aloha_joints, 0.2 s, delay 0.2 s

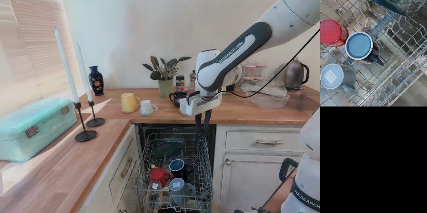R joints -2 -16 5 -150 4 135 46, 417 26 64, 2 4 -100, 0 -100 -4, 40. Camera -39 591 473, 75 -54 -39, -61 -79 -6
[-0.031, -0.285, 0.080, -2.619, 0.063, 2.353, 0.804, 0.49]

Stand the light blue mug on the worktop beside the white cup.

[0.069, -0.282, 0.036, -2.813, 0.191, 2.657, 0.482, 0.45]
